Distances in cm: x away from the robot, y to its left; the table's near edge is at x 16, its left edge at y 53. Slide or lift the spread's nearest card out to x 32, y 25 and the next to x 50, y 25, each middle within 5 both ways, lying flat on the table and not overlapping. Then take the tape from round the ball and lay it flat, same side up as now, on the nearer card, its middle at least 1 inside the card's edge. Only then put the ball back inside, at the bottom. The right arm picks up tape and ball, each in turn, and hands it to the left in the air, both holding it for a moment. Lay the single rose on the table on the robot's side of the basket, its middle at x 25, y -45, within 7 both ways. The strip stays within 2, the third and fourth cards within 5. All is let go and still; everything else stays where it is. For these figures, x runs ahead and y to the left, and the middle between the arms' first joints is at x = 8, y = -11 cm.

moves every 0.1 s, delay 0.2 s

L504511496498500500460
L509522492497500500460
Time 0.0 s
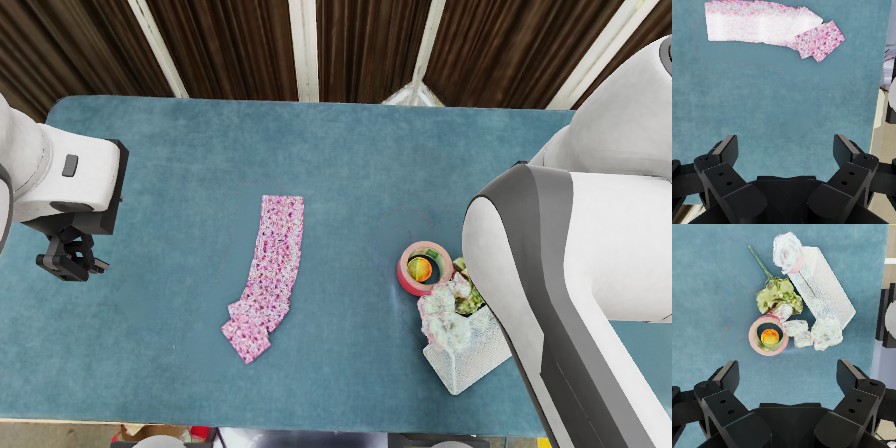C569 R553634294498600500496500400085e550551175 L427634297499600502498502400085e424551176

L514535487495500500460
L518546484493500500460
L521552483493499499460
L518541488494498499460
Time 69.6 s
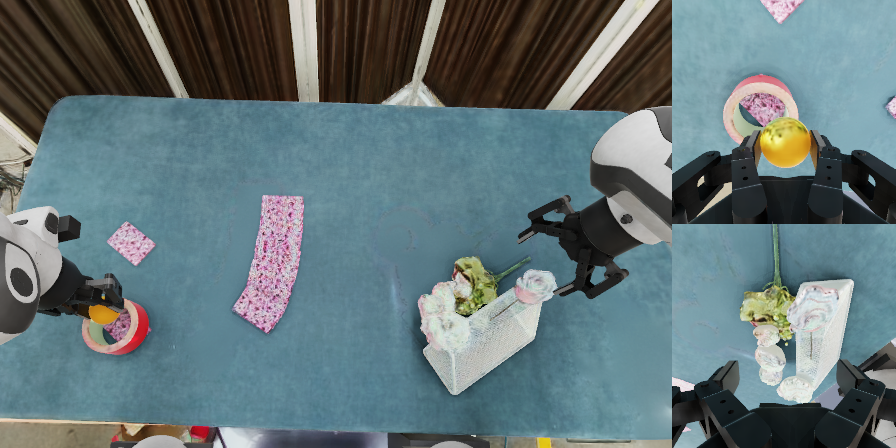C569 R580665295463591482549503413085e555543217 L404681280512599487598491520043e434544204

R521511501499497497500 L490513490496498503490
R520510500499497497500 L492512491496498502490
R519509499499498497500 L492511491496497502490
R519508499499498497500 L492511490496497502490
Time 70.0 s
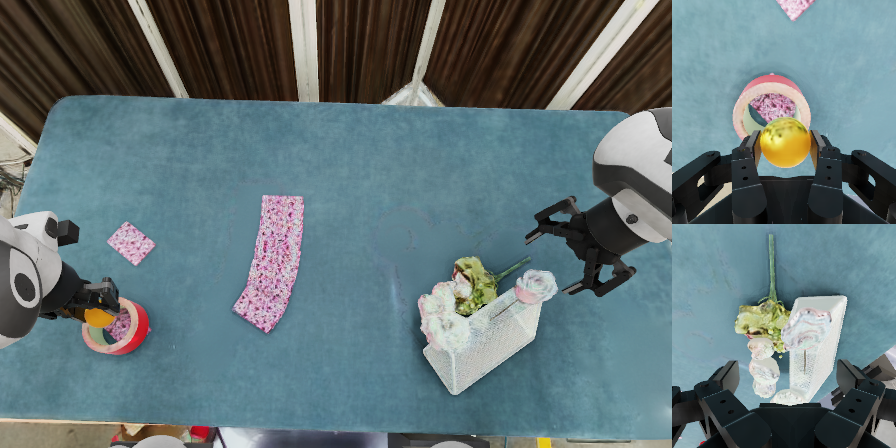C569 R584668296465592481552502415085e557544220 L402683279509599486598494520043e433543206

R519508499499498497500 L491511490497497502490
R517508499499498497500 L492510491497498502490
R515506498498498498500 L494508491497498501490
R512505498498498498500 L495507491497498501490
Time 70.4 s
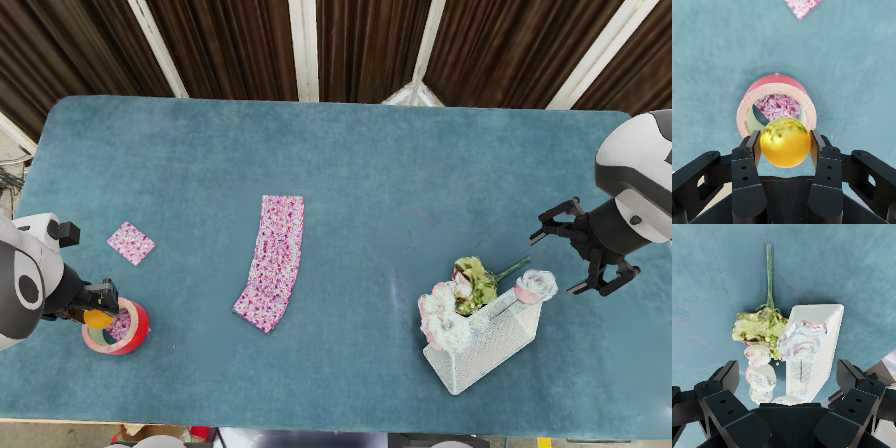C569 R586669296467592481553502415085e558544222 L401685279507599486598496521043e433543208

R511504498 L496506492497498501490
R510503498 L496506492497498501490
R510503497 L496506492497498500490
R508503498 L496505493
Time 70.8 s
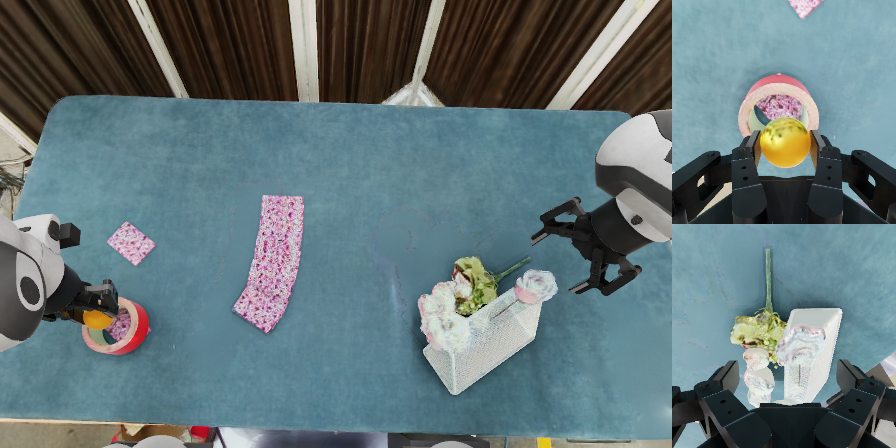C569 R588670296467593481554502416085e558544223 L400685278507599485598497521043e432543209

R506502498 L497504495
R503501499 L499502497
hold
hold
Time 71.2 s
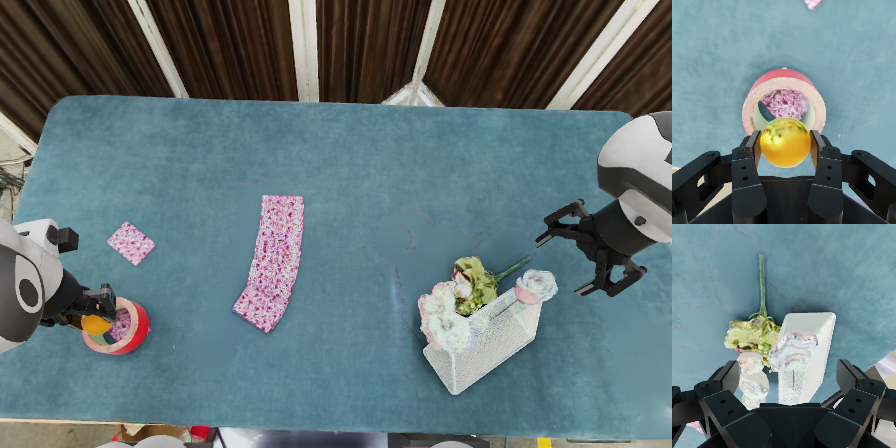C569 R590671296469593479555500416085e559544224 L399687276507598483597497523043e432543210

L500498502
L500498502
L500498502
L500498502
L500498502
L500498502
L500498501
L500498501
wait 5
R496510497 L500508500
R492521494 L499516500501500500490
R490529492 L499522500
R489535492 L499528498
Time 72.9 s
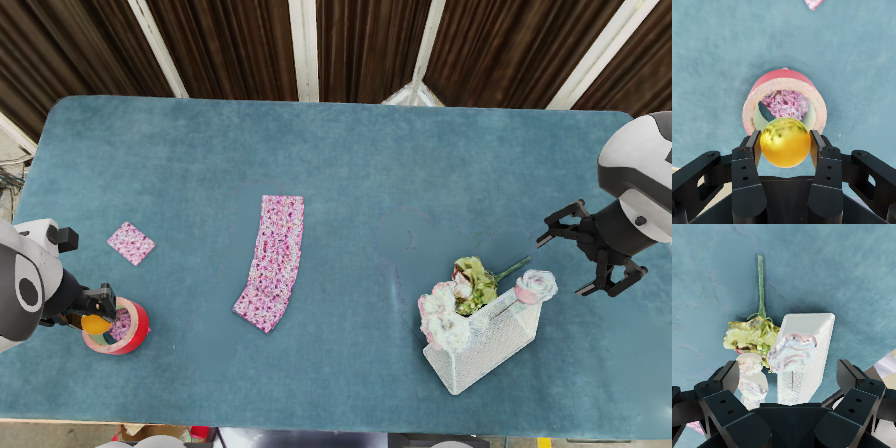C569 R590671296469593479555500416085e559544224 L399687277507598484597497523043e431543211

R488536493 L500530496
R489534495 L501530496
R491525499 L500524496
R493517501 L500517496
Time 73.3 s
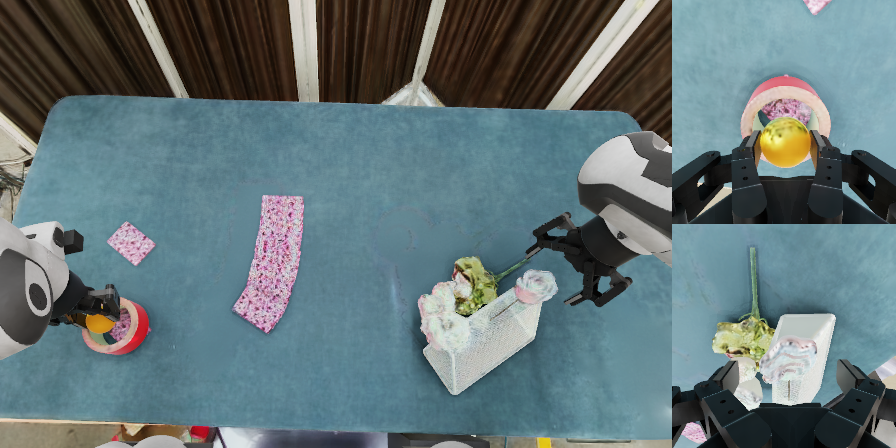C569 R588678293470593478556498417085e559545226 L399691278506599485597497523043e429543215

R494510503502502501500 L499511497
R495507504502502501500 L498507498
R495506504503502501500 L497506498
R495506504503502501500 L497506498
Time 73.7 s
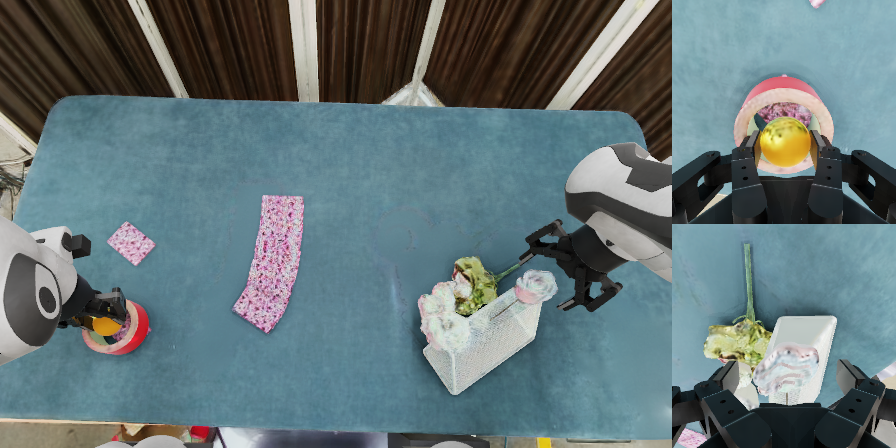C569 R587682292470592477556497417085e560545228 L399695277507598484597497523043e426543220

R494506503502502501460 L498506498
R495505501501502501460 L500505498
R497503501500501501460 L501504499499500500514
R499502501500501501460 L501501499500500500507
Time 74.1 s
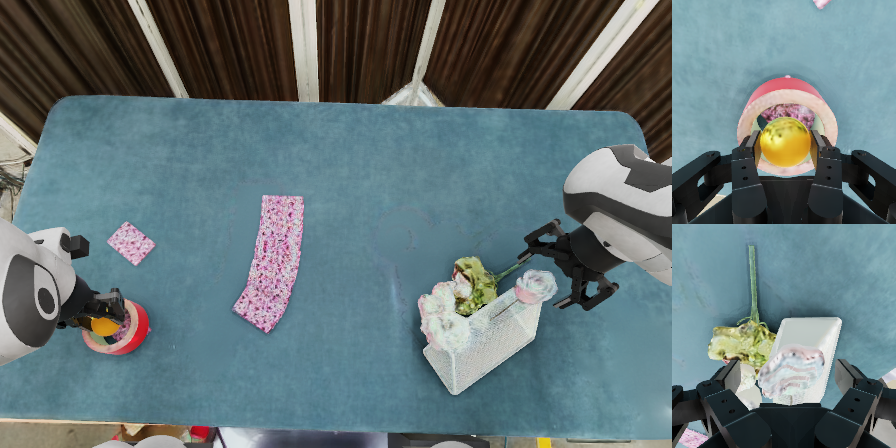C569 R586683292469593479555499417075e560545228 L399696277507599484597497523043e425543221

R500500501500500500460 L500499500500500500507
R501500501500500500460 L499498501
R501489501500500500460 L499488501
R501478500500500500460 L499479501
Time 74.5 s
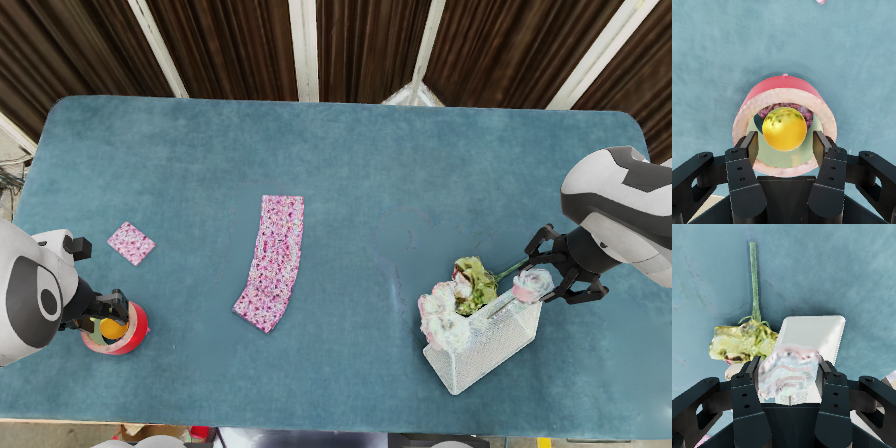C569 R586683292469593479554500416045e560545228 L399697276507598484597497523050e425543222

R502472487500501500490 L499464503
R503467474500503500490 L498450504
R504468467500504500490 L498448504
R506476455500505499490 L498447507
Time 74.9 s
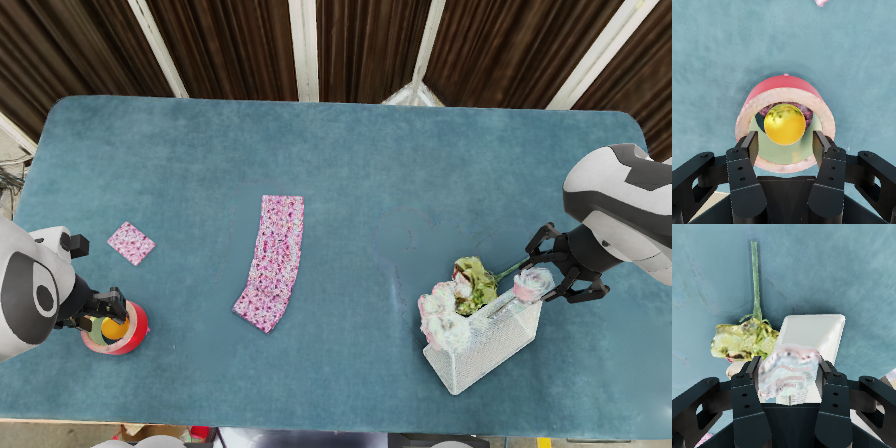C569 R585682292468592479554500416045e560545227 L398694277507598483597497523050e426543219

R506486445500505498490 L498449509
R505493441500504497490 L499452510
R505500439500504497490 L500459510
R505504441500503497490 L500465509
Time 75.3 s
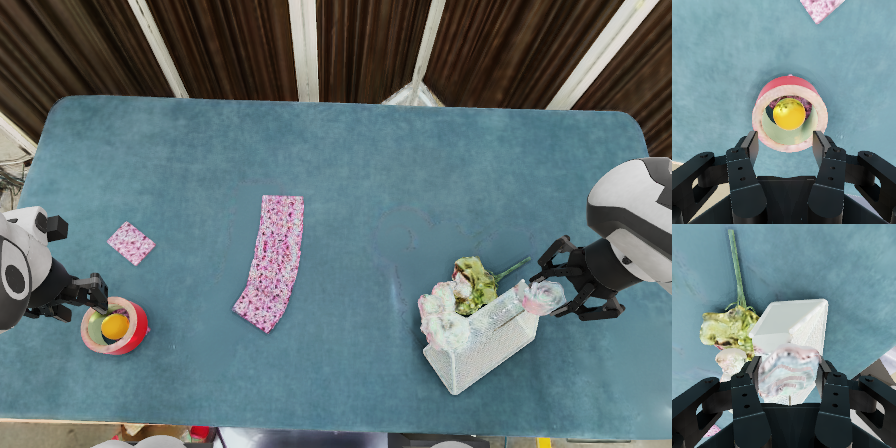C569 R587678284465592481549501413045e557544218 L396681280505598483597499523050e433543209

R505507445501503497490 L501471507
R505513449501503497490 L503479503
R505518452501504497490 L504485500
R505520455500504497490 L505489498
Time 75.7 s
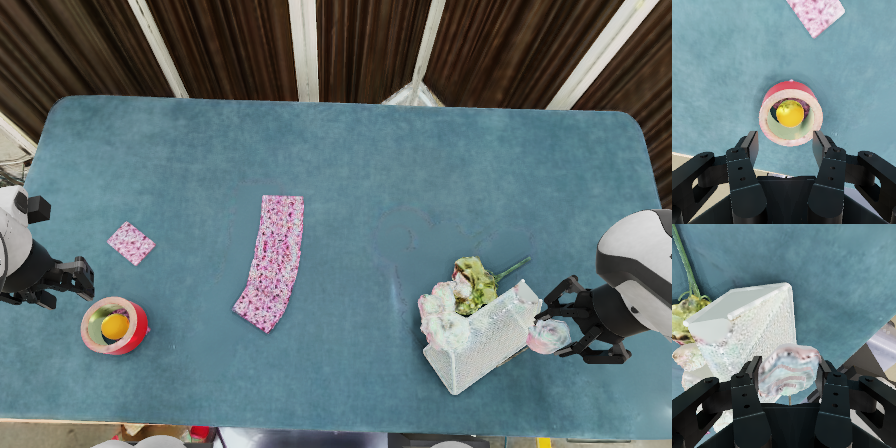C569 R587681269464592483545501411045e555543211 L395672283504599484597500524050e436544205

R504523459500503497490 L505490496500500497535
R504523466500502497490 L505490496500500497535
R504523472500502497490 L505491498501500498535
R504521476 L505493500502501498523
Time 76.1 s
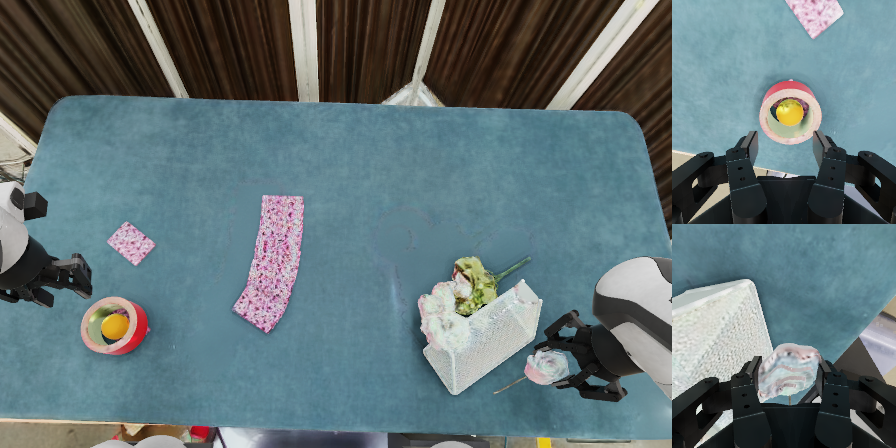C569 R588689258463592486539501408045e555543208 L395671283505598483597499524056e436544204

R505518480 L504496501502501499511
R505516482498500499490 L504499500
R505515485 L503501500
R505513487 L503503499
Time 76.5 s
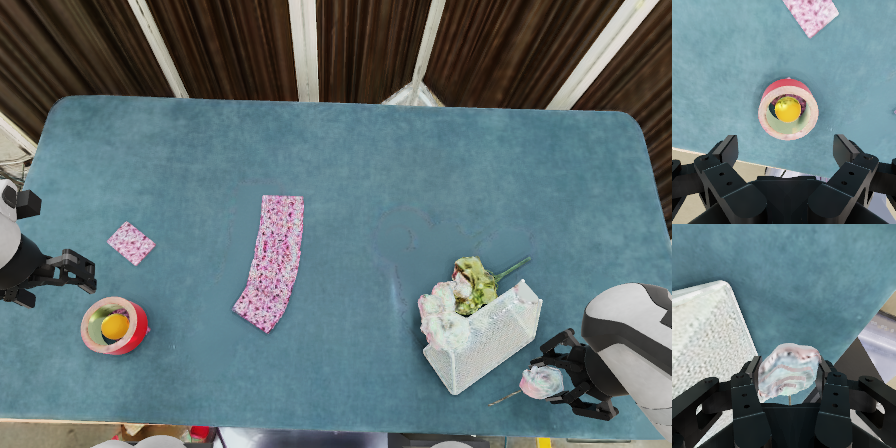C569 R588694253465593488536502407045e557543209 L395668283506599484597498524085e438545202

R504512488 L502504499
R503511489 L502504498
R503511489498500500490 L501503499
R502510490 L500502500
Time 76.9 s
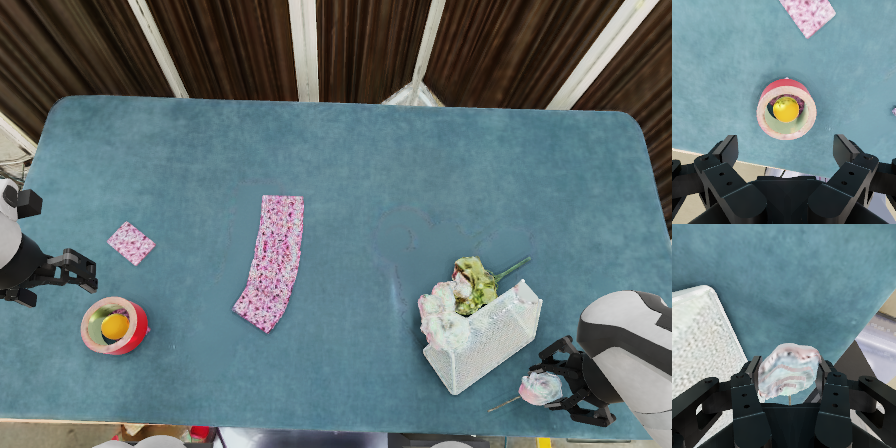C569 R588698250465593487536501407045e559543212 L396668283506599484597497523085e438545201

R502507492
R501505494
R501503496
R501502497
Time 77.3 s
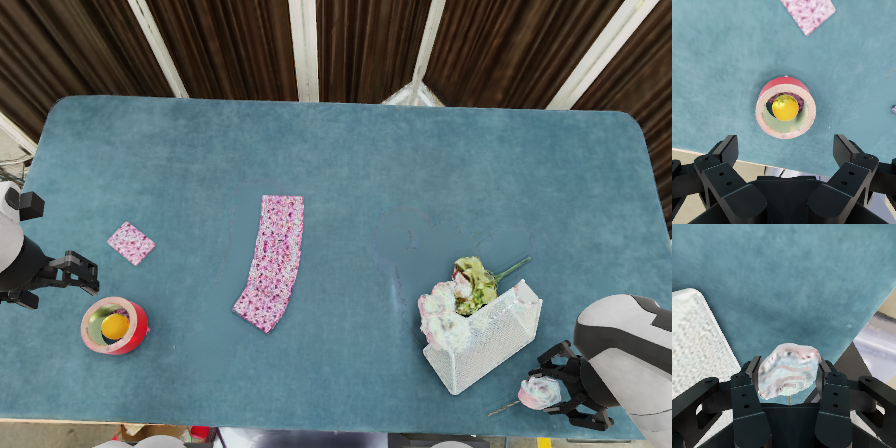C569 R589700249465593486536500407045e561544215 L396669283507598484597497523085e438545201

R501501497
R501501497
R501501497
R501501497
